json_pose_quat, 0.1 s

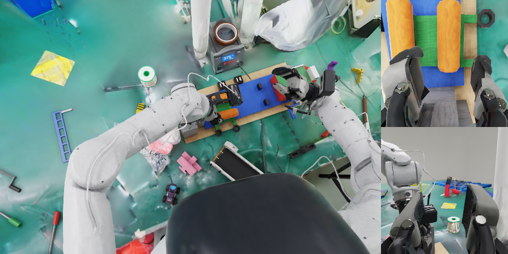R 441 -307 300, 36 77 53, 91 -41 -1, 46. L 424 -143 105, 1 -50 -87, -100 0 -1, 50. Camera 193 25 1044, 21 -5 -98, -25 -97 0
{"right": {"position": [0.441, -0.307, 0.300], "rotation": [0.474, -0.411, -0.260, -0.734], "gripper": 0.046}, "left": {"position": [0.424, -0.143, 0.105], "rotation": [0.180, 0.683, -0.683, 0.186], "gripper": 0.050}}

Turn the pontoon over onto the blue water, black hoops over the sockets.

{"right": {"gripper": 0.045}, "left": {"position": [0.423, -0.151, 0.091]}}
